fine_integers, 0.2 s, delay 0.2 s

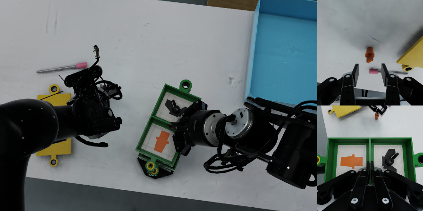R 344 -22 187, 14 48 -87, 96 -29 -1, 4. L 442 211 64, 44 23 -87, -46 89 0, 46. Camera 174 -2 1019, 25 3 -97, 11 -99 0
34366,-2243,18733,-22266,-16418,-5908,396,44229,21140,6362,-6291,25529,1626,4593

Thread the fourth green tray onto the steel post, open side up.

34275,-2499,16676,-22167,-16628,-5932,0,44246,21146,6366,-6291,25529,1626,4684
